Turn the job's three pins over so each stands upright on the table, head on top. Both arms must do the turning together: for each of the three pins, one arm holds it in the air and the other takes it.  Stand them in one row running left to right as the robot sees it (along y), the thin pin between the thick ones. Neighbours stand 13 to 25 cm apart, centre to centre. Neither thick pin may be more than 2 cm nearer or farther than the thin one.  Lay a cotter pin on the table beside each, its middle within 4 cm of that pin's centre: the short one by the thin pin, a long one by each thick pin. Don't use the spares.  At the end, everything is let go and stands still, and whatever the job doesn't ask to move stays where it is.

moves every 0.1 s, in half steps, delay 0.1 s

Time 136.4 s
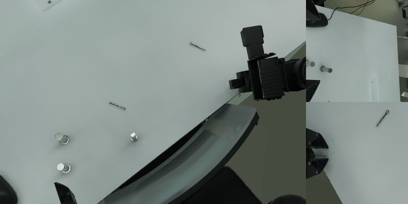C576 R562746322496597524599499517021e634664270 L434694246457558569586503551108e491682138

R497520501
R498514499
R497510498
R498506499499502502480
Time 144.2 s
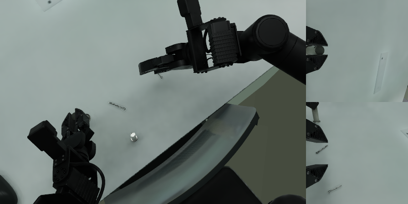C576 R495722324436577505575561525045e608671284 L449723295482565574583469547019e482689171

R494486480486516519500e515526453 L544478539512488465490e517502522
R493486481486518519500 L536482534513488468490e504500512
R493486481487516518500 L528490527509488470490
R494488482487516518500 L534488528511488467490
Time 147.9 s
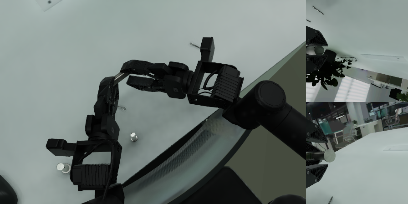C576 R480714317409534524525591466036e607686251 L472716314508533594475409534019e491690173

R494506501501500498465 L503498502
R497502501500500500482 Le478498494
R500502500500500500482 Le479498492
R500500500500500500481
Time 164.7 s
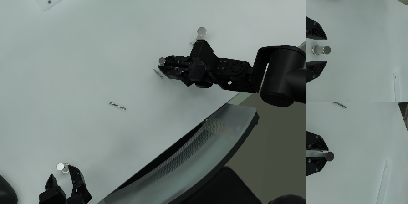C576 R505739334424557531538500592013e624666279 L440731258464564568589500546045e453664134

R497496501
R497496501
R497498501
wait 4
R500508500 L495488509
R501516498 L492478516
R502518497 L490498524
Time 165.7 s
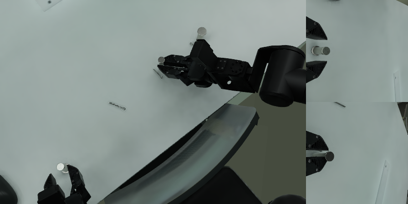C576 R505740335424557531538500592013e624666279 L440730258464564568589500547045e453664135

R502514497 L489526526
R501508498500500500524 L492540516
R504508498499500497524 L494534513
R502506497499500497520 L499524509498500499460
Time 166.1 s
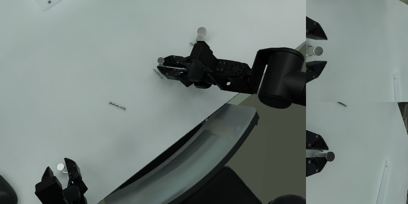C576 R505742335424557532538500592028e623667279 L437735263464564568589500546045e453668139

R501502498500500500508 L500516504498500499460
R512480491500500500512 L501508503500500500465
R523460486498500499511 L503506499500500500481
R525444482498500499508 L504506498499500497481
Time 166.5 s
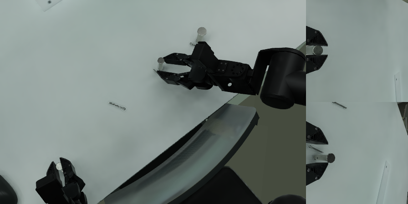C576 R506737333424557531538501592043e626664279 L436736264464564568588501547019e454669140

R521438478497502501500 L504506498499500497481
R516444477496502502500 L505504496
R507448476484506507500 L510484504500500496490
R502448473472512511500 L515462514502498492490
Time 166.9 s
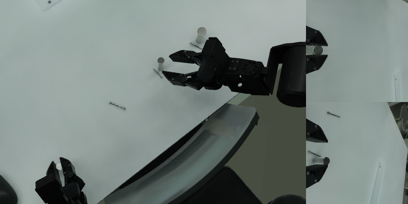C576 R509727329423557530540506591045e632658280 L437736264465564568588499547019e454669140

R493446472471516513500 L523442542509494482490
R489448472471516513500 L530434565515490472490
R479454469470514514500 L533442572516490470490
R474458470471514513500e495526478 L529454567515490472490e528540546
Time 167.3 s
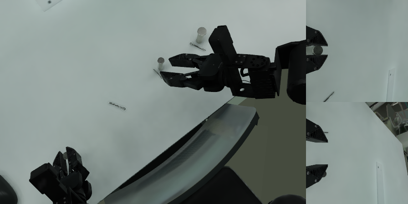C576 R506715322420555526549533581046e635656279 L444727274473566570584480551019e456673145

R483474478481510507500e495524481 L516472543509494482490e523528531
R475472480481510512500 L515478540510492480490
R466472472471514513500 L519478549512488472490
R457470471469516516500 L527474556515488467490
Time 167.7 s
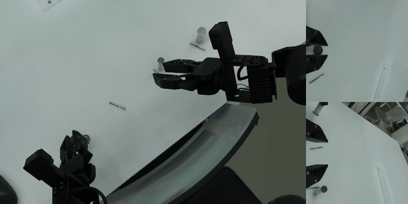C576 R502710318419554524552548570046e633660276 L449723281480566573577465553019e460678151

R455474475471516517500 L521476550514488469490
R458484477467516515500 L519480545513488468490
R460488478467516515500 L518482544513488468490
R463494484470516514500 L514484539514488469490
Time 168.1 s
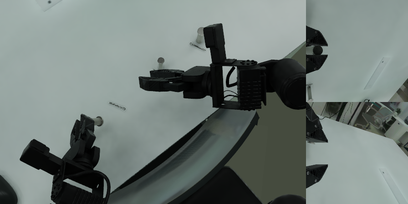C576 R493706312416550522553568550046e627669271 L455720291489563577561443555019e466683158

R463500484467516515500 L513484536515490467490
R467504489467516515500 L512488531514488466490
R469506490467516515500 L511490528513488468490
R474510493467518515500e466534456 L512490526513488468490
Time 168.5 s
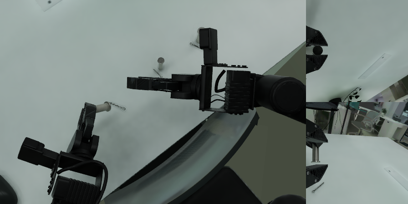C576 R485706310413544520548585523046e620677264 L459718299498556583538424552019e472686162

R476510493467518515500e467532454 L509492524513488468490
R482514496467516515500 L508492521514488466490
R483514497468516513500 L507492519514488466490
R486514501468518513500 L506492518513488468490
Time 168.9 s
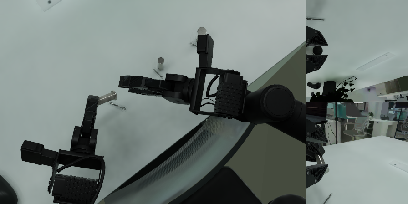C576 R481707309411539522539592496046e614682256 L462717303504548588514413547019e477688164

R489514498468516513500 L505494515512490470490e505502503
R496512500480510509500 L501496510507492481490e490498496
R496510502481510507500 L500498507505494484490
R494508501475512510500 L504490512510494476490
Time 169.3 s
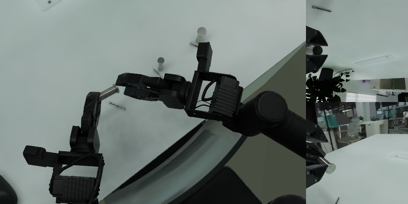C576 R479709309410536523532592479046e611684251 L463717305506542590498410543019e479688165

R496510500480510509500 L501494510508492479490
R496510500491504504500 L500496507509490477490
R494510501 L503492511513490471490e497500498
R494506501e507496516 L500496507507494481490e481496493
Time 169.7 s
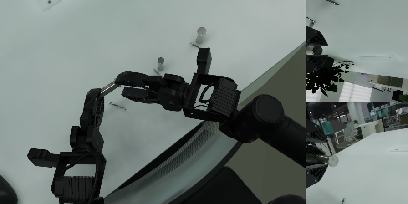C576 R478711309409535524526591467046e609686248 L464715307508533594476409534019e481689165

Re508496514
L499492502
L496492502
L498492503
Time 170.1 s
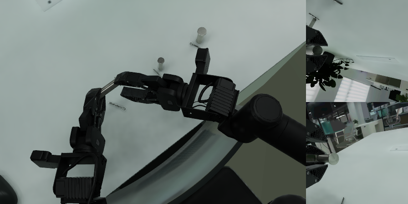C576 R477712309409535524526591467046e609685250 L464716307509533594474410534019e479688165

L499492502
L499496502
hold
hold
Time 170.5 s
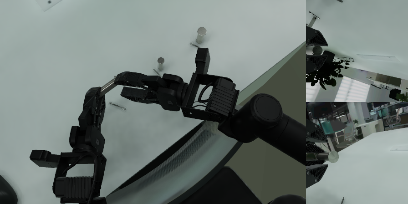C576 R477712309409535524526591467046e609685250 L464715308509532594474409534019e479688165

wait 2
R487504502500502500496
R472512504
R466514505
R470512507e479502522 Le481494493
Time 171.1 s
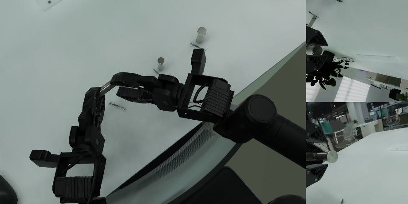C576 R474713309409535524526591467043e606686251 L464715308508532594474409534019e479688165

R478508505499500502460e490498524 Le476494493
R485506502500498500460
R494506501501500498468 L503496499
R498500503500500500481 L504500498
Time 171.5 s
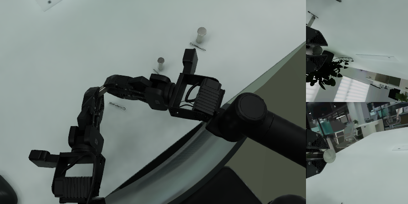C576 R470714310409534524526591467019e604686254 L463715308508533594474409533019e477688164

R501502503498500499481 L506500499
R501502503500502500481 L507500500
R500500504 L507500500500500500522
L506498499500500500522
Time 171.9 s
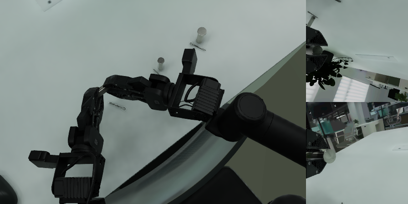C576 R470715310409534524526591467020e604686254 L464715308508532594474409533021e476687164

L501500498500500500519
Re504498509 L489504498500498500507e488496497
R512502507504498498490e516492517 L487500483500500504507e483492482
R524508515508494495490 L489496468498504508506
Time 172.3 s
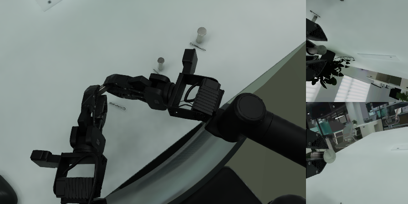C576 R470715310409535524526591467019e604686255 L464715307509532594474409533040e475687163

R521512515520490491490 L491494464498510518500
R514516511530486486490 L492494471499514528500
R506514501533482485490 L491494473499516532500
R506514499533482485490 L492492474499518532500
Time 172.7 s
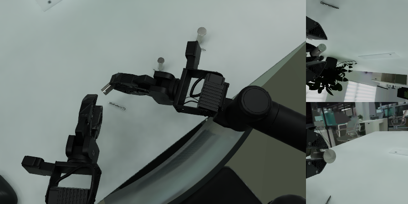C576 R474718313410538523535592484019e608683260 L463714301511535593491407536045e470684157

R504516498533484485490 L491494476499518532500
R501516498532484487490 L490494478499518532500
R500516496530482486490 L491494476500518531500
R501516498531482484490 L490494475500518531500
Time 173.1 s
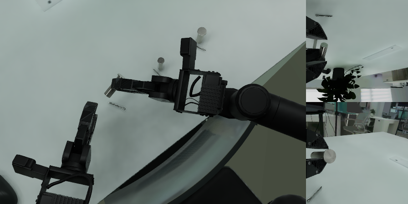C576 R475721313412542521545589511019e609681266 L461713295515539591518408536045e462680154

R501516498533482485490 L491496476497518531500
R499516497533484485490e498494515 L490494478499518532500
R499518497533484485490e496496514 L491492476500518531500
R499516494532484487490 L490494475500518531500
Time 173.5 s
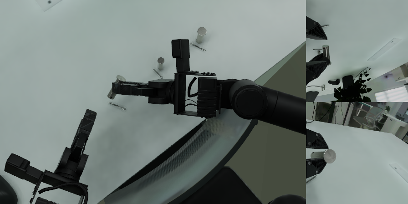C576 R475725312415548522552575541019e609679271 L459713289518544588546417533045e454674150

R500516496532482487490 L491494476499518532500
R499516494531482484490 L491496476499518532500e480478487
R498514499531484484490 L493494477500518531500e481478489
R498514499533484485490 L489494477498518529500
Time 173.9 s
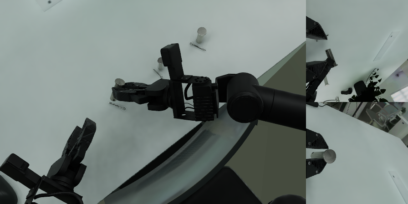C576 R475728312417551523554559560019e608677275 L458713285518549585565429527045e449669148

R499514497533482485490 L489494477497518531500
R499514494533482485490 L490494478499518532500
R499514497532484487490 L495496478500520531500
R498516496532482487490 L494496480500520531500
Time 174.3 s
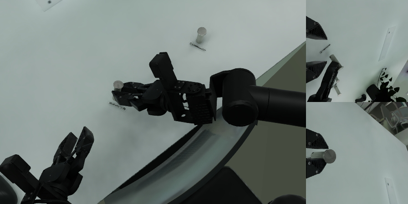C576 R474731311421555526550533580019e607675279 L455713279517555582584449516045e444663145

R499516497533482485490 L494496482500518531500
R499514497531484484490 L497496482498518529500
R499516497530484486490 L499498483498518529500
R498512499528484489490 L496496488500518531500
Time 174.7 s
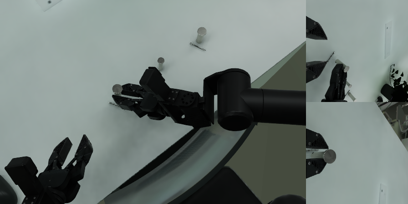C576 R474734311423557530543511590019e605674281 L453713276515559579594467507045e441658144

R501510498517492492490e496502500 L501496491500512516500
R501510498505498496490e497506493 L501496494500512516500
R498508496 L498498492500514523500
R501510498 L501496491500512519500
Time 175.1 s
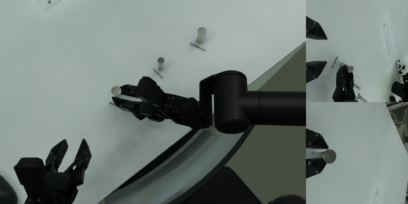C576 R474736311425558531538500592019e604675282 L452712274512562578599483498045e439655143

R501510498 L501498491499514521500
R500512496 L499500490498518527500
R500510496 L503496495500510516500
R500504496 L506496499
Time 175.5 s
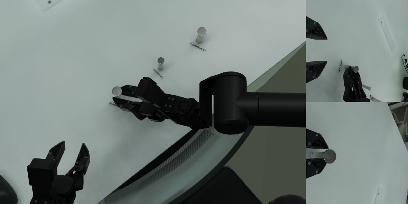C576 R474739311425558532538500592019e603675281 L452712272509564576599500488045e437652143

hold
hold
hold
hold
hold
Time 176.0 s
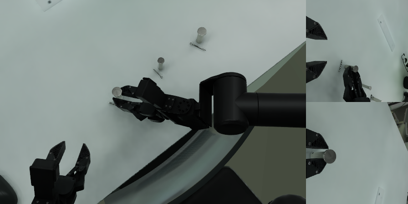C576 R474739311425558531538500592019e603675281 L452712272509564576599500488045e437652143

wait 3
R500510500
R503518499
R504520498
R502514497
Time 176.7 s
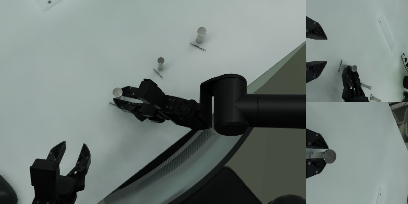C576 R475741311424557531538500592019e603675281 L452712272509564576599500488045e437652143

R499506497500500500524
R499502497500500500524
R499502497500500500521
R499504497500500500508
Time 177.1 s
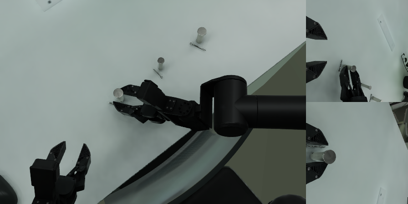C576 R475741311424557532538499592040e604675280 L452712272509564576599500488045e437652143

R514492492
R529480487
R536472491
R534470490
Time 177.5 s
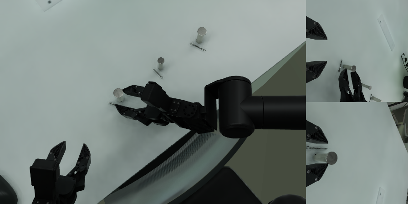C576 R478738309424557531538500593041e607674281 L452712272509564576599500488045e437652143

R543446487
R554426481
R546410486
R535406489
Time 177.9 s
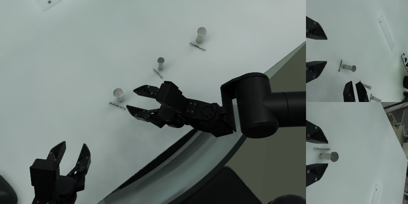C576 R488724305424558531538500592041e617667283 L452712272509564576599500488045e437652143

R518440497
R506480501e509498496
R504502500e502506492
hold
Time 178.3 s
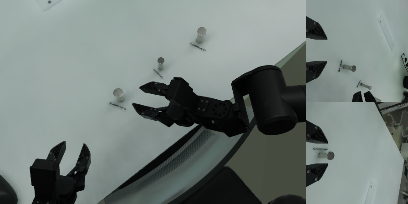C576 R490716304424557532538500592041e621663285 L452712272509564576599500488045e437652143

hold
hold
hold
hold
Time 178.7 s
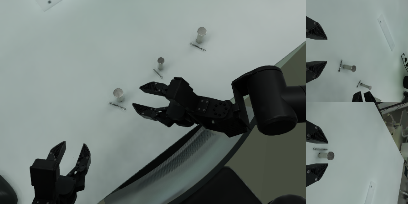C576 R490716304424557532538500592041e621664284 L452712272509564576599500488045e437652143

hold
hold
hold
hold
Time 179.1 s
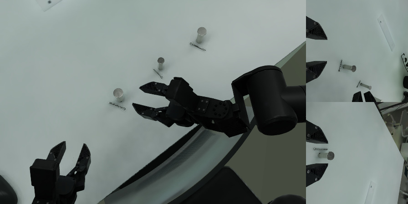C576 R490716304424557532538500592041e621664284 L452712272509564576599500488045e437652143

hold
hold
hold
hold
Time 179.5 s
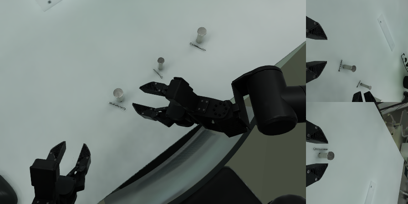C576 R490716304424557532538500592041e621664284 L452712272509564576599500488045e437652143

done
